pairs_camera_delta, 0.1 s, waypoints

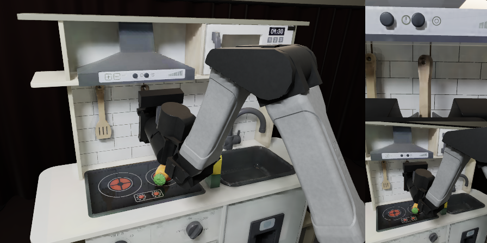R -95 -1 721, -35 -54 77, 93 -11 34, 18. Camera 412, 3 -93 -37

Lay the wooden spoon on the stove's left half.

position x=-4 y=+26 z=-32 rotation rx=-9.5 ry=+0.9 rz=-3.4 grip=-14
